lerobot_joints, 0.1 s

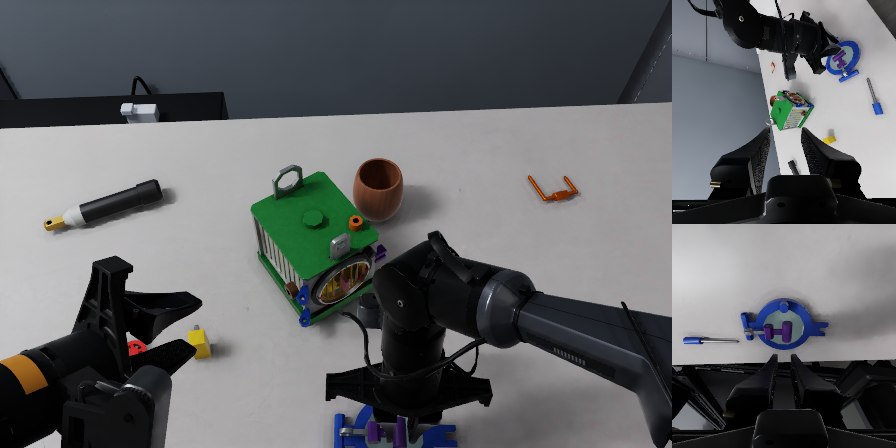R joints 50 103 -65 14 66 40, 179 -66 81, -25 4 -97, -10 -100 -2, 17. L joints -34 51 -43 -27 38 111, 217 134 268, 60 -59 -54, -51 24 -83, 40. Camera -8 16 719, 59 -4 -81, -6 -100 0
{"right_j1.pos": 49.5, "right_j2.pos": 103.5, "right_j3.pos": -64.7, "right_j4.pos": 13.9, "right_j5.pos": 65.5, "right_j6.pos": 39.6, "right_grip.pos": 17, "left_j1.pos": -34.4, "left_j2.pos": 50.6, "left_j3.pos": -43.4, "left_j4.pos": -26.8, "left_j5.pos": 37.9, "left_j6.pos": 111.1, "left_grip.pos": 40}

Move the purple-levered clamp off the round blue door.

{"right_j1.pos": 49.6, "right_j2.pos": 104.2, "right_j3.pos": -64.9, "right_j4.pos": 13.3, "right_j5.pos": 66.1, "right_j6.pos": 39.8, "right_grip.pos": 17, "left_j1.pos": -34.4, "left_j2.pos": 50.6, "left_j3.pos": -43.4, "left_j4.pos": -26.8, "left_j5.pos": 37.9, "left_j6.pos": 111.1, "left_grip.pos": 41}
